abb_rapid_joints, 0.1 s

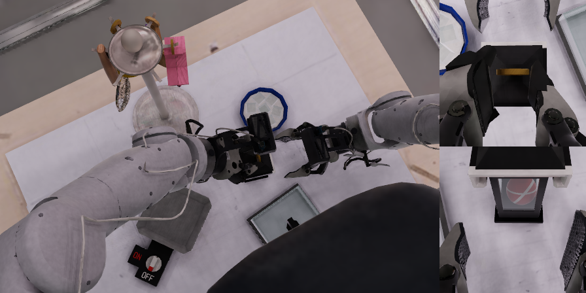R joints -29 -49 -41 -54 -45 -18 -57, 324 -176 55, 19 90 -38, 98 -21 0, 75. L joints 0 -96 57 -64 14 -21 18, 340 -116 132, -15 -69 -71, -97 23 -1, 23. Camera 195 35 1134, 19 -10 -98, -45 -89 0
T_ROB_R: MoveAbsJ [-29.5,-49.3,-41.4,-53.9,-45.1,-18.0,-56.6], vmax, fine, tool0;
T_ROB_R: g_MoveTo 74.7;
T_ROB_L: MoveAbsJ [-0.4,-95.7,57.0,-64.1,13.5,-21.1,17.6], vmax, fine, tool0;
T_ROB_L: g_MoveTo 22.8;

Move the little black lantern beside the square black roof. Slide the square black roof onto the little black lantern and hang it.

T_ROB_R: MoveAbsJ [-23.6,-45.3,-43.2,-62.1,-47.3,-18.9,-50.3], vmax, fine, tool0;
T_ROB_R: g_MoveTo 60.0;
T_ROB_L: MoveAbsJ [-4.9,-94.3,55.9,-69.6,12.0,-20.4,16.1], vmax, fine, tool0;
T_ROB_L: g_MoveTo 8.9;
